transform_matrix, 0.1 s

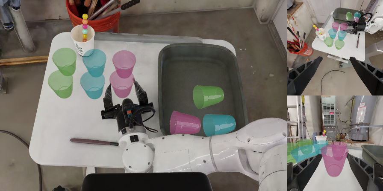R 492 49 69, 98 20 -9, 20 -98 1, 67. L 485 371 225, 15 -54 -83, -96 -27 0, 84. Camera -3 8 858, 50 -2 -87, 0 -100 3
right matrix: 0.082 0.200 0.976 0.492 0.028 -0.980 0.198 0.049 0.996 0.011 -0.086 0.069; gripper: 0.067
left matrix: 0.225 -0.963 0.147 0.485 -0.798 -0.269 -0.540 0.371 0.559 0.004 -0.829 0.225; gripper: 0.084

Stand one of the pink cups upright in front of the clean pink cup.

right matrix: 0.085 0.184 0.979 0.492 0.020 -0.983 0.183 0.046 0.996 0.004 -0.087 0.061; gripper: 0.080
left matrix: 0.225 -0.963 0.147 0.485 -0.798 -0.269 -0.539 0.371 0.559 0.004 -0.829 0.225
